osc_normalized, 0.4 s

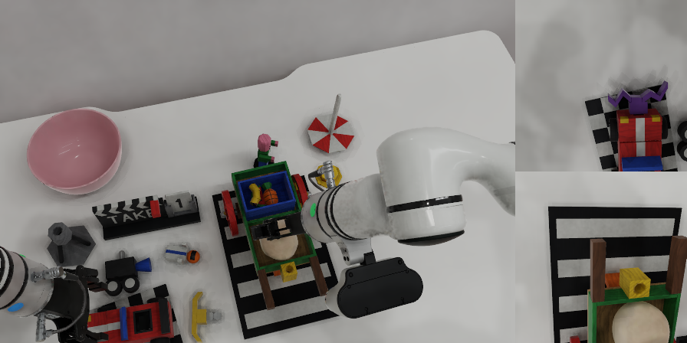R 362 -33 129, 35 21 -91, -7 98 20, 59. L 312 230 120, -1 -25 -97, 99 -11 2, 59. Camera 111 68 804, 45 -11 -89, -25 -97 0

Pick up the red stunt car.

[0.000, 0.000, 0.000, 0.000, 0.000, 0.000, -1.00, -0.017, 0.014, -0.011, -0.013, 0.020, 0.049, -0.99]
